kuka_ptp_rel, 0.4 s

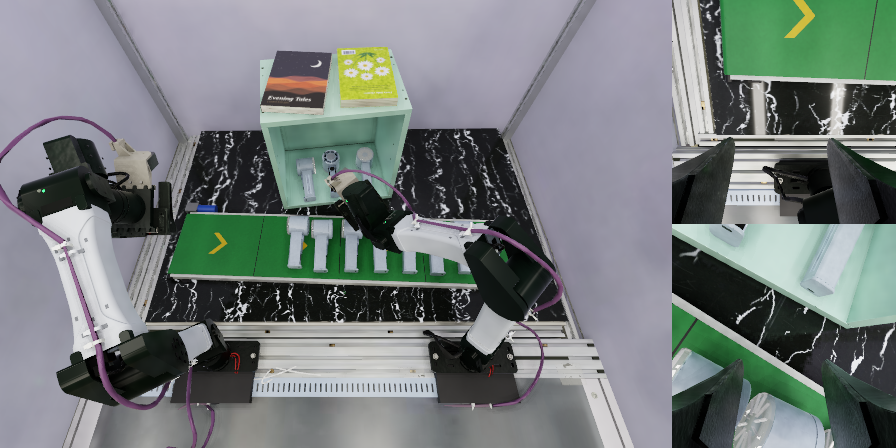R joints 44 101 59 3 27 -11, 378 -55 105, 82 16 -56, 44 -80 41, 54. L joints 26 69 87 -81 13 24, 208 388 275, 49 0 -87, 0 -100 0, 63. Camera -117 8 853, 51 1 -86, 1 -100 -1

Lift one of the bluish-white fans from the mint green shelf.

R: PTP_REL {A1 -2.49, A2 -0.18, A3 -4.19, A4 4.55, A5 2.52, A6 14.50}
R: GRIP(53.3)
L: GRIP(64.0)
